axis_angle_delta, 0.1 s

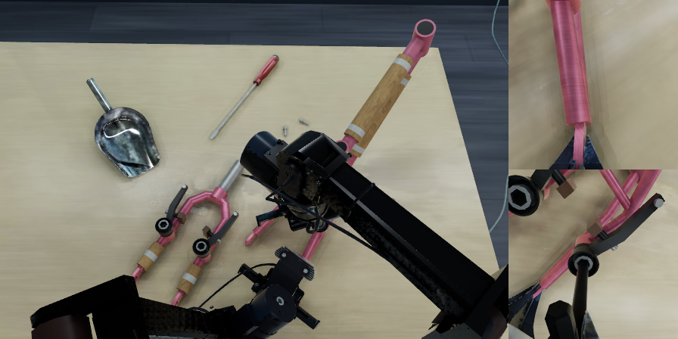R 291 -112 179, 23 -23 -95, 20 -94 28, 11. L 233 -90 13, 65 -51 -56, -62 -78 -1, 5. Camera -11 -6 849, 50 0 -86, 0 -100 0

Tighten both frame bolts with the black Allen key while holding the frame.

right position: 0.0 0.0 0.2; rotation: -0.28 0.14 0.95 11.3; gripper: 0.0
left position: 0.0 0.0 0.0; gripper: 0.0
